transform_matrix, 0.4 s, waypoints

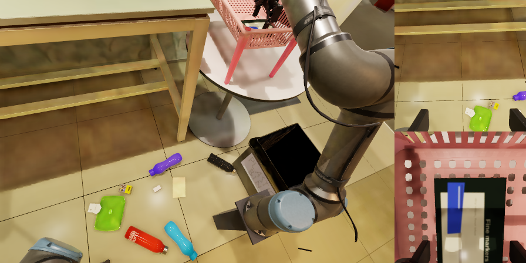R 686 -584 984, 0 -1 -100, 100 -3 0, 87. L 371 439 1053, 48 0 -88, -2 -100 -1, 88. Camera 86 -14 1394, 40 -29 -87, -34 -93 15
right matrix: 0.032 0.999 0.003 0.686 0.999 -0.032 -0.006 -0.584 -0.006 0.004 -1.000 0.984; gripper: 0.087
left matrix: 0.877 -0.017 0.480 0.371 -0.019 -1.000 -0.001 0.439 0.480 -0.009 -0.877 1.053; gripper: 0.088

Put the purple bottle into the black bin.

right matrix: 0.033 0.999 -0.027 0.648 0.999 -0.033 -0.004 -0.615 -0.005 -0.027 -1.000 1.063; gripper: 0.088
